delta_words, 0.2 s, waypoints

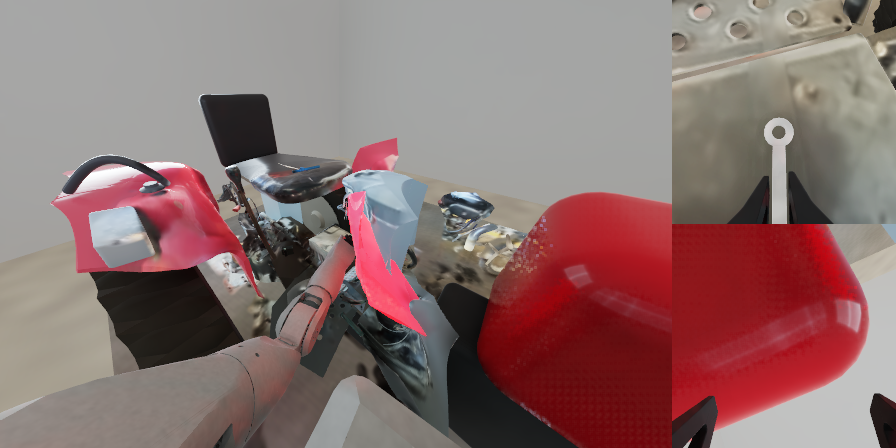R 400 202 76, 44 59 68, -60 -37 71, 89. L 175 723 712, 61 75 26, 48 -10 -87, 12. Base. Head 33 35. Camera 799, 0 57 82, 100 1 0

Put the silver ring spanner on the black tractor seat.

R right 0 open 1 L right 3 up 18 away 2 tipnear 1 cw 1 tipright 3 close 12 B500500500
